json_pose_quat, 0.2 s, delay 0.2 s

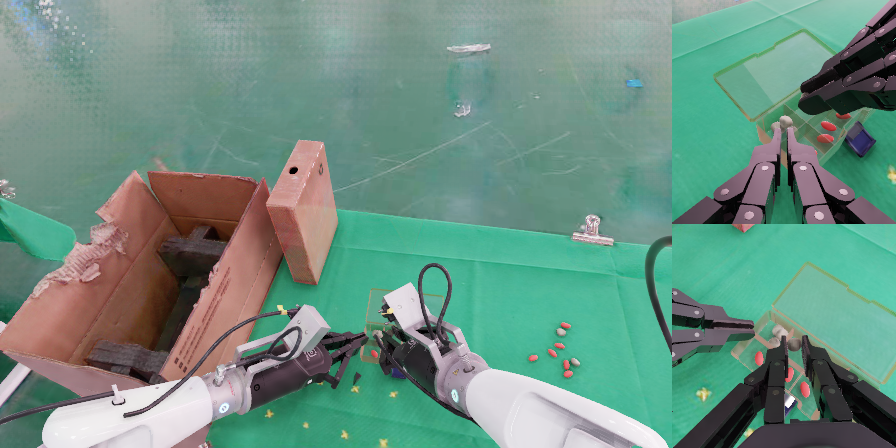R 550 90 42, 53 45 -72, 64 -76 0, 14. L 533 141 40, 64 -57 -52, -66 -75 0, 4. Camera 227 28 725, 62 24 -75, 22 -97 -12
{"right": {"position": [0.550, 0.090, 0.042], "rotation": [0.131, -0.871, -0.317, -0.352], "gripper": 0.014}, "left": {"position": [0.533, 0.141, 0.040], "rotation": [0.175, 0.814, -0.310, 0.460], "gripper": 0.004}}

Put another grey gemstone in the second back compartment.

{"right": {"position": [0.553, 0.076, 0.052], "rotation": [0.125, -0.881, -0.298, -0.347], "gripper": 0.028}, "left": {"position": [0.529, 0.142, 0.035], "rotation": [0.173, 0.816, -0.313, 0.454], "gripper": 0.003}}
